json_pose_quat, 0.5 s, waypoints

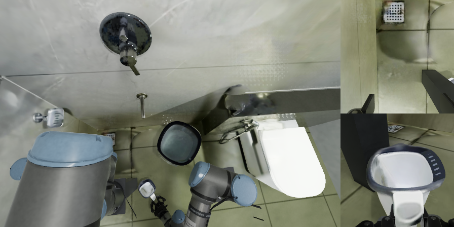R -108 106 121, 69 48 -53, 57 -82 -1, 33. L 157 494 600, 0 0 -100, 1 -100 0, 87. Camera 121 26 1457, 34 -9 -94, -9 -99 6
{"right": {"position": [-0.108, 0.106, 0.121], "rotation": [0.148, -0.837, -0.258, -0.460], "gripper": 0.033}, "left": {"position": [0.157, 0.494, 0.600], "rotation": [0.001, 1.000, 0.004, 0.000], "gripper": 0.087}}

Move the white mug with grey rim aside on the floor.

{"right": {"position": [-0.112, 0.104, 0.111], "rotation": [0.147, -0.835, -0.265, -0.460], "gripper": 0.000}, "left": {"position": [0.158, 0.493, 0.600], "rotation": [-0.003, 1.000, 0.007, 0.003]}}
